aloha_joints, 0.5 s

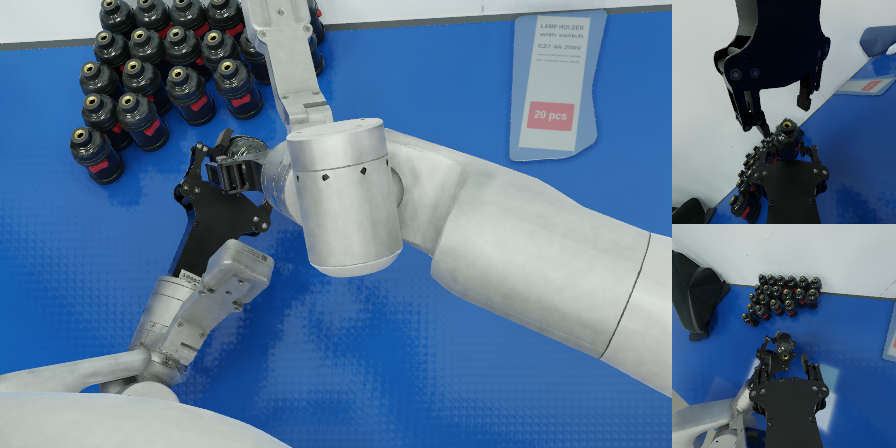R joints 39 34 -66 -116 100 28 -56, 402 42 165, 51 48 -72, 39 -87 -30, 57. L joints -18 33 79 -85 -1 -2 58, 442 82 102, 97 -25 5, -16 -77 -62, 39. Camera 5 -202 861, 42 22 -88, 10 -98 -19
[-0.314, 0.580, 1.385, -1.492, -0.022, -0.033, 1.008, 0.55, 0.682, 0.594, -1.147, -2.024, 1.749, 0.482, -0.970, 0.80]

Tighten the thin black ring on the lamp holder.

[-0.316, 0.591, 1.345, -1.467, -0.163, -0.135, 0.923, 0.00, 0.682, 0.713, -1.083, -2.215, 1.870, 0.489, -1.068, 0.83]
